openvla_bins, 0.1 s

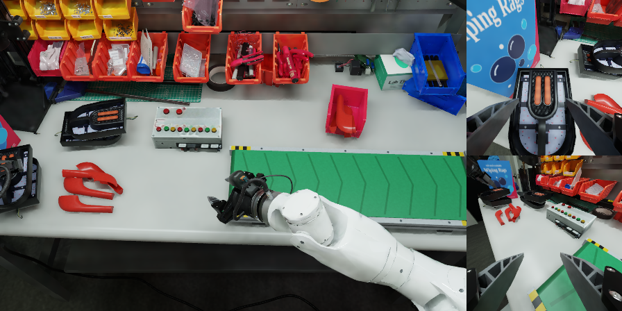R -31 87 988, -62 -14 77, 65 -64 41, 61. L -590 36 1027, -10 -3 99, 98 -20 9, 77. Camera 965, -4 -56 -83

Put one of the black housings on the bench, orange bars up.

128 128 128 128 128 128 189 128 128 131 128 128 128 239
